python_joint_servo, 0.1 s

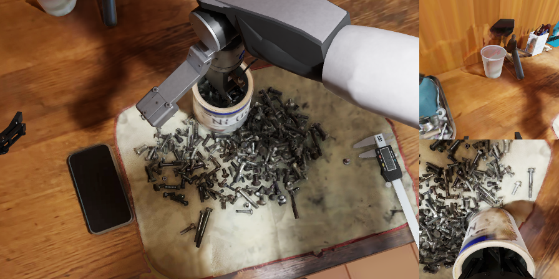R joints 100 6 -126 -64 35 15 63, 483 -24 83, 0 -1 -100, 86 51 0, 14. L joints 8 19 -21 -116 1 54 -42, 466 331 127, 79 -21 -58, -25 -97 1, 70. Camera 115 37 1056, 29 -3 -96, -12 -99 0
right.servo_j([1.743, 0.109, -2.202, -1.111, 0.615, 0.263, 1.107])
right.gripper.move(0.014)
left.servo_j([0.135, 0.329, -0.374, -2.030, 0.022, 0.937, -0.730])
left.gripper.move(0.070)

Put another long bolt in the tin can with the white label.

right.servo_j([1.749, 0.111, -2.200, -1.113, 0.617, 0.264, 1.110])
right.gripper.move(0.013)
